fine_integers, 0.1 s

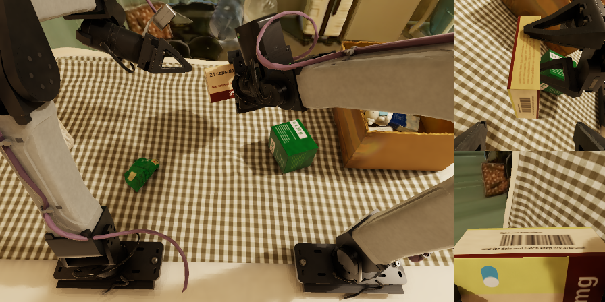R 372 -21 155, 74 27 -61, -59 -17 -79, 75. L 367 101 196, 0 -90 -44, -76 -29 58, 57. Camera -70 -3 548, 53 2 -85, 2 -100 -1
37235,-2053,15496,-18669,13607,-6239,7454,36691,10104,19623,18824,-8663,5421,5735

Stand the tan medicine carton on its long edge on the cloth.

37211,-2069,15459,-18665,13610,-6237,7164,38096,7619,17747,18535,-8644,5709,5622
